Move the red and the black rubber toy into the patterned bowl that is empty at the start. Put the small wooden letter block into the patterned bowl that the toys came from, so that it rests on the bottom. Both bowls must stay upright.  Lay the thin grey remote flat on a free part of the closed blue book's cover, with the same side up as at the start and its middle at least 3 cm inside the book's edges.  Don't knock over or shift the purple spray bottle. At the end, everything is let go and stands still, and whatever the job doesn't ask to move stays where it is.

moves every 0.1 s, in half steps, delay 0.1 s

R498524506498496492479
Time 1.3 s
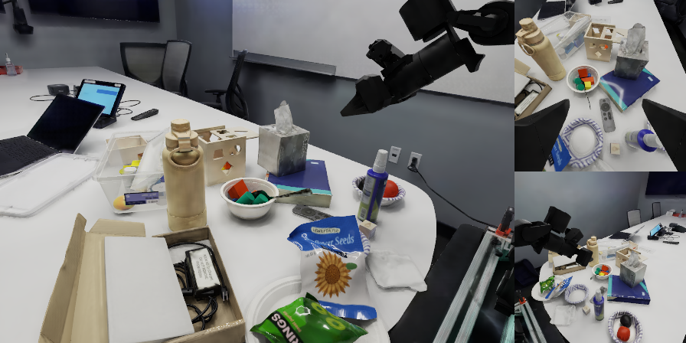C526 R550537401445566551568501573086

R496548512494492486480
R488580520483480470494
R480600524477468456507
R484610526471460452500
R490612522469456455500
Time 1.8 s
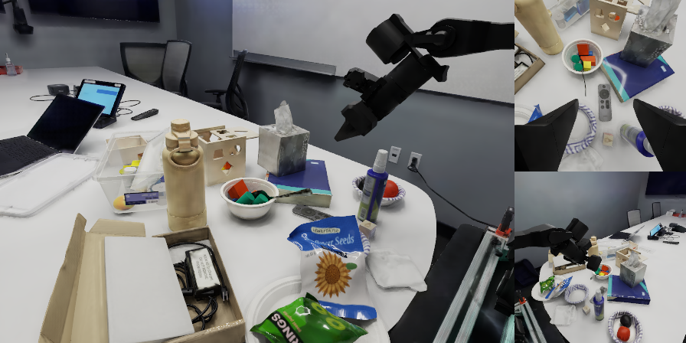C526 R547558405458586530551496586065

R498618520471460464500
R502624518476466472500
R506622518486482484500
R508614518496494494500
R504590512
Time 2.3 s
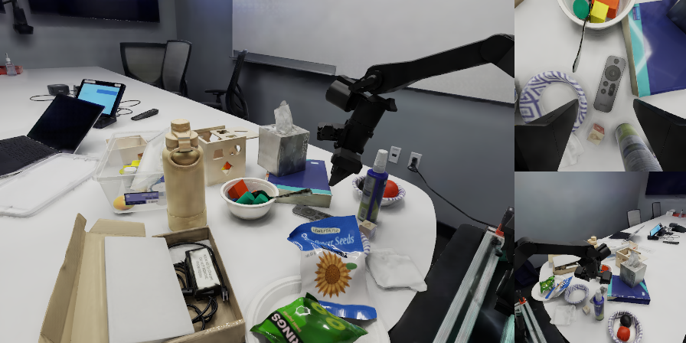C526 R548587410472596506530503595065

R500570510
R500534504
R500512502
hold
hold
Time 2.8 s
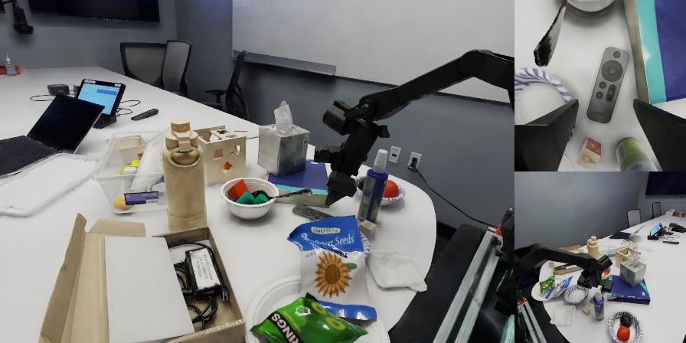C526 R549596411472596506530503595065

R494518504
R490536510
R490554510
R488560506500502500500
R492548504
R494534502
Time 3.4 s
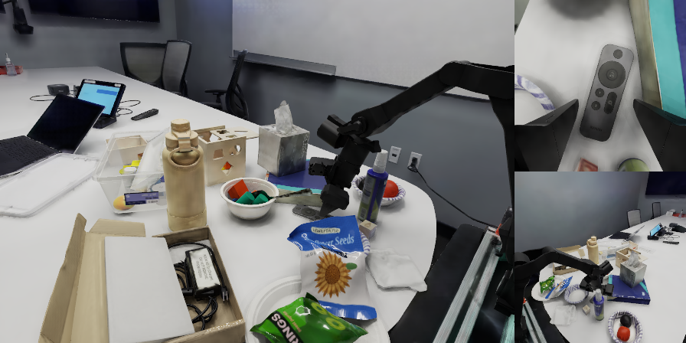C526 R546608413471596506531503595065

R496524502
R498524500
R498514500
R500512500
R500506500500498500460
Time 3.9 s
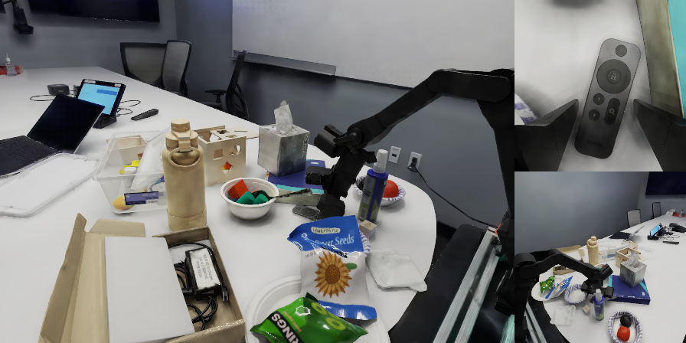C526 R546612413471596507531503595065

R500504500500498500460
R500504498500500500460
R502502498500500500460
R502504496498500500460
R502504496498500498460
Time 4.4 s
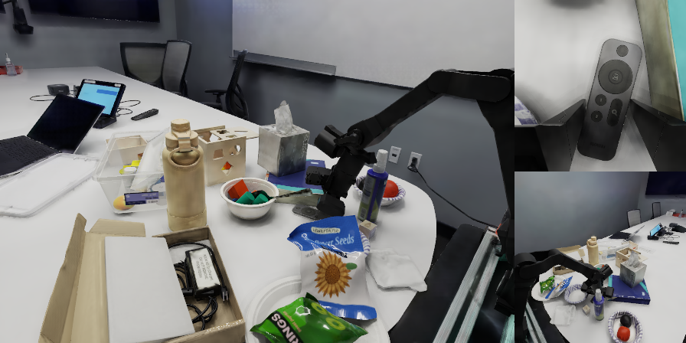C526 R546612413471595507531502595048

hold
hold
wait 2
R504472498
R508444496
R510398496500510500490
